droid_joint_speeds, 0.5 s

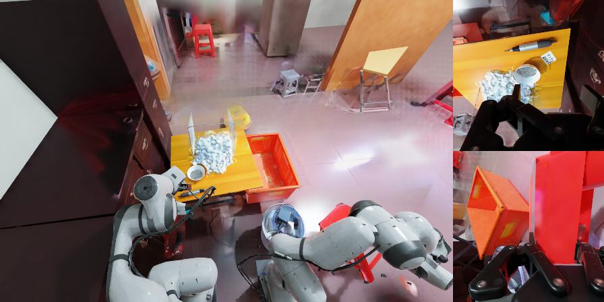R joints -68 46 -26 -103 69 100 100, 179 -757 421, 75 25 -61, -45 -47 -75, 50. L joints 2 -63 7 -161 3 126 7, 346 259 781, 47 0 -88, 3 100 2, 89. Camera -66 28 1544, 63 -2 -78, -6 -100 -3

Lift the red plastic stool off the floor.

[0.50, -0.34, -0.04, 0.09, -0.75, 0.21, -0.39, 0.87, 0.00, 0.00, 0.00, 0.00, 0.00, 0.00, 0.00, 0.00]
